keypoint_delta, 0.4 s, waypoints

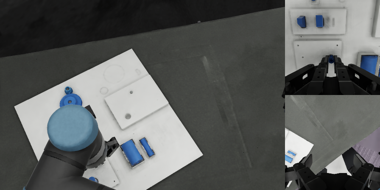R 288 458 159, 1 100 1, 88 0 -47, 85. L -113 733 144, 0 100 1, 86 0 50, 11. Camera 777, 0 91 40, 100 0 0

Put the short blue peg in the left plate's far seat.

R500500500 L500486500510499505490499494
